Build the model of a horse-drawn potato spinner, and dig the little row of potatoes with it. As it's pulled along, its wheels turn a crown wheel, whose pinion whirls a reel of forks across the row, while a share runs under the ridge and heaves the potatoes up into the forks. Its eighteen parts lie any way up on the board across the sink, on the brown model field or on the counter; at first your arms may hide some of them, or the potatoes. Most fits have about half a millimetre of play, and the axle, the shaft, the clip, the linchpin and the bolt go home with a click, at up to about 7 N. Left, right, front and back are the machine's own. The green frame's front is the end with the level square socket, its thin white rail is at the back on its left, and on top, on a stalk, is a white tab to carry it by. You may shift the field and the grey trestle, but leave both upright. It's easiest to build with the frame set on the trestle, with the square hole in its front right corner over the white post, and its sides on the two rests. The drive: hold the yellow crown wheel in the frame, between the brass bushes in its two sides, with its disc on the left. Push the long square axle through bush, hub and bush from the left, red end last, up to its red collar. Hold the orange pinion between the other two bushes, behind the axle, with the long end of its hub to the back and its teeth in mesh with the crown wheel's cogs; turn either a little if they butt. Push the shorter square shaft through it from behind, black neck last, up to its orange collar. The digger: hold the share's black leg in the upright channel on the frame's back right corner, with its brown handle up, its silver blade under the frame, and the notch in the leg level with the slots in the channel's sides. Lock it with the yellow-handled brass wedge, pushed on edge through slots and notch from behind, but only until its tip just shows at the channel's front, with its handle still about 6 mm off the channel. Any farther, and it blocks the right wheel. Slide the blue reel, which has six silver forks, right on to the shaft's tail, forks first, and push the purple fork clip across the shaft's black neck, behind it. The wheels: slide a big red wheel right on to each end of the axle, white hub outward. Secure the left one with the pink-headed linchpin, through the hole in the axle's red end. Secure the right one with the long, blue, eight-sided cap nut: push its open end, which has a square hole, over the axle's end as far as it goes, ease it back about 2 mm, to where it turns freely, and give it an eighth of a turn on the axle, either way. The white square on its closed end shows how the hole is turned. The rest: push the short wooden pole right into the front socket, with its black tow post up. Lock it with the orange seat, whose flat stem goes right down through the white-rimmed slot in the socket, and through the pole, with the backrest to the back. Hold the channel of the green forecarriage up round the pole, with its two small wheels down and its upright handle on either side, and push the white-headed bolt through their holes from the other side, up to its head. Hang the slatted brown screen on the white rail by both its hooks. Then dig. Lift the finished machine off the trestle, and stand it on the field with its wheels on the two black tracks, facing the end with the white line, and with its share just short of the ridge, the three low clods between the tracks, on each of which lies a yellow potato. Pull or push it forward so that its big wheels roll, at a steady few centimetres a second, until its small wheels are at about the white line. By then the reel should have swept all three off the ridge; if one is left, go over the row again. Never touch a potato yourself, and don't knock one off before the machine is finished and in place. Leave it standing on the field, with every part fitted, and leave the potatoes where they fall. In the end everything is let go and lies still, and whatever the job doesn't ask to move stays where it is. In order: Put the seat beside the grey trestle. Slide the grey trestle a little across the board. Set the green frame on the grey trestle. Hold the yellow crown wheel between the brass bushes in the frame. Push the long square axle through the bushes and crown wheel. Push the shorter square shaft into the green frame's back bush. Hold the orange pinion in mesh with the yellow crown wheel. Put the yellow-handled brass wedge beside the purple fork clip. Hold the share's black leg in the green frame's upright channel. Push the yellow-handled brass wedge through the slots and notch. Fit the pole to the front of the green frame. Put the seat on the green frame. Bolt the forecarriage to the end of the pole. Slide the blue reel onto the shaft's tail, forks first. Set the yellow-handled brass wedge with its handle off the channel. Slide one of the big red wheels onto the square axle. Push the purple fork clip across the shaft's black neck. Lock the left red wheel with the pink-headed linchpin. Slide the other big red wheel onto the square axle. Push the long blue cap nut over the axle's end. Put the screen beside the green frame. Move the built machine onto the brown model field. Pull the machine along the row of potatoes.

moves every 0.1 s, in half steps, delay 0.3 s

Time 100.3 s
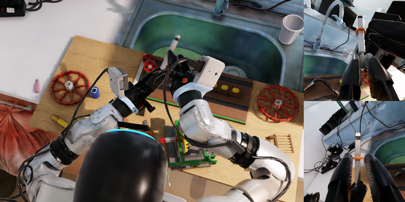C562 R513648358479507597577562513019e562663296 L508659354574478563549454426009e437688302

R504458485537448551500 L498532486518504572493
R515464491536450549500 L498536486519504578493
R538500510528456532521 L496540487518504582493
R549534528518458523521 L494548487518502584493
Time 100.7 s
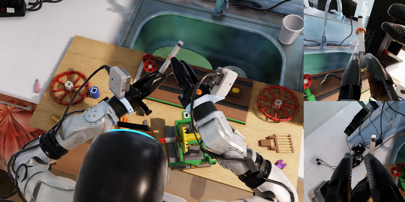C562 R513644351457484589551577539019e563673284 L507661353579493561558476422009e432681306

R553570540503458516511 L490548489515500581493
R551586540494456511500 L489550492513500579493
R529596514477450508500 L488540498506498552493
R504606489461442506500e517460532 L488532504498498525493
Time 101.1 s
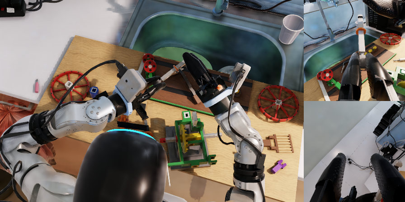C562 R520644354442459571520577561039e553685284 L507665350577522560557517420009e429667313

R486600466454438503500e509464531 L491518508497496507493
R479592459452438502500 L495506509
R485562468465460500500 L494502511
R493534483482482499500 L496500511
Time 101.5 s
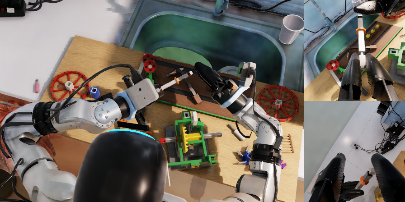C562 R526660356425464556499585553040e557678289 L506670348570539559548536420009e432660317

R496506490496494501500 L495500507
R499498494 L497500505
R499494496
R499494496
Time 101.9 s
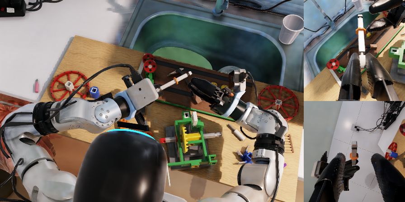C562 R524669352415473545490593536040e558673293 L506671348569540560548536420009e432660317

R498494498
R498494498
R500494498
R500496500
